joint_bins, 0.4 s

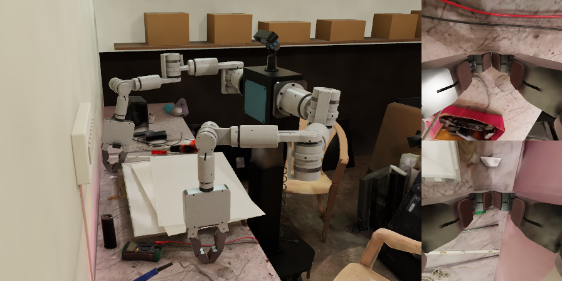R joints -1 83 3 -22 83 78 -71, 750 -327 9, 22 -2 -97, 97 -9 23, 15. L joints -6 43 8 -76 -95 88 68, 553 562 4, -1 0 -100, -99 14 1, 15. Torso joints 169. Base. Camera 975 1635 876, -35 -87 -34, -93 37 0

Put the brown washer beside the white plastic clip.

128 129 130 131 128 127 113 38 128 128 128 128 128 128 128 38 128 128 128 128
